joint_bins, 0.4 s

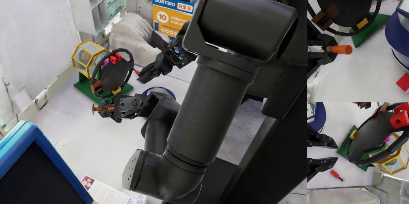R joints -23 -47 78 -112 -63 9 -50, 358 -84 75, 67 20 -72, 29 -96 1, 26. L joints -11 44 -70 -106 -98 34 -44, 405 139 85, 79 -6 -61, -35 78 -52, 14. Camera -21 596 847, 27 -58 -77, -90 -43 0

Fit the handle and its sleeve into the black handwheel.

128 128 128 128 128 128 128 63 110 125 111 124 83 94 76 0
